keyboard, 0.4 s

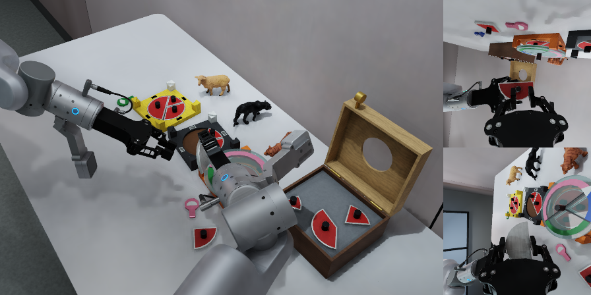R -20 567 568, -25 40 88, 38 88 -29, 45. L -102 586 590, 89 41 -19, 10 24 97, 22. Camera 717, 0 70 71, 100 0 0

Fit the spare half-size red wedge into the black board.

R> a11 r3 w2 i3 q3 j3 x45 L> w1 i6 e3 l1
